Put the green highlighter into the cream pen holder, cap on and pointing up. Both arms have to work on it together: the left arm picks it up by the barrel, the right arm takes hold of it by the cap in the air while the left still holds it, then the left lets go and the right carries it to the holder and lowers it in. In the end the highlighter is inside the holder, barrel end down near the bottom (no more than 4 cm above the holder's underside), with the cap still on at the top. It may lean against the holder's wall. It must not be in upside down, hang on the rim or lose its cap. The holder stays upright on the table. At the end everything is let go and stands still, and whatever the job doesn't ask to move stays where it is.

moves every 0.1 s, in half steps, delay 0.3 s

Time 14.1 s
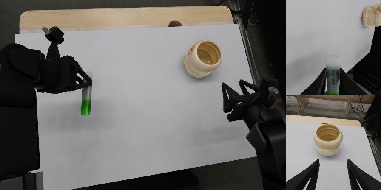C574 R579616289485550586598494520049e610599174 L483620285562578507578437504023e459577202

R440470470511488518500 L510480504494476487490
R453476474508492513500 L514482504500484488490
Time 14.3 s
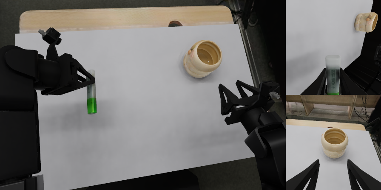C574 R573613287479545587597498524049e609599172 L486618286568573511571431513023e458578201

R448482471506490515500 L523480506501484484490e494504487
R440472472513488518500 L533476509497476479490e494506485
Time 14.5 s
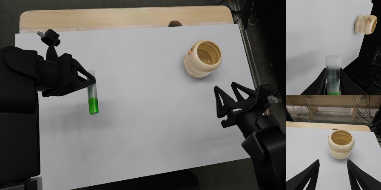C574 R570611285475542587596502527049e608599171 L485618285569571513569430520023e458579200

R451482476508492513500 L512492498499488496490
R450488474506490513500 L508488499498484489490
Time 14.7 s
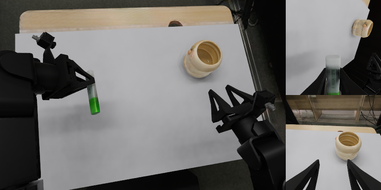C574 R564609283469538587595506531049e606600168 L488615287575564519558423528023e458580199

R442476472511488518500 L517480505495474481490
R431480465511486522500 L529474507496472477490e511516480
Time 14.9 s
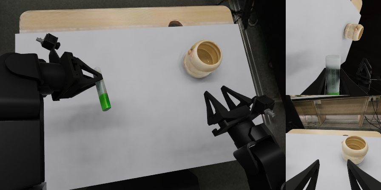C574 R559607280465533588593510534049e605600167 L490615286575563521555423532023e459581197

R427482464511486522500 L545474507496474475490e517518481
R432484471511486520500 L534480503494476485490
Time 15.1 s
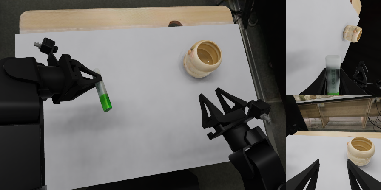C574 R554605278460527587592513538049e604600165 L489614286576559527547422540022e460583196

R431488473509486522500e496500501 L536478506495472479490
R432496479509486520500e498500510 L543474507498472475490
